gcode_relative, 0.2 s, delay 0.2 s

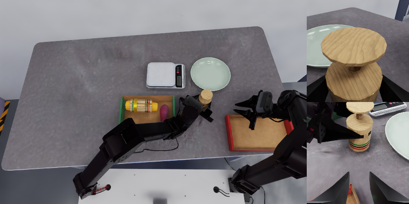R 300 -335 111, 36 73 -58, 90 -44 0, 26. L 360 -210 72, 72 -64 -29, -66 -75 0, 57. Camera 0 -14 878, 41 4 -91, -2 -100 -5

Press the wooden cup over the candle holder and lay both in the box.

T1 G91 G1 X0.0 Y0.0 Z0.0 A0.0 B0.0 C0.0 S24.2
T2 G91 G1 X-0.7 Y1.3 Z-5.5 A1.0 B0.4 C0.3 S46.1
